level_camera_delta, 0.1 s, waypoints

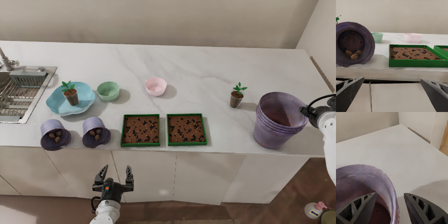R 561 653 603, 22 55 80, 92 16 -36, 36. L -186 836 454, 0 16 99, 100 -1 0, 76. Camera 877, 1 74 67, 100 -2 0

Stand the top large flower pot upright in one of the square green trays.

R501515506500499500495
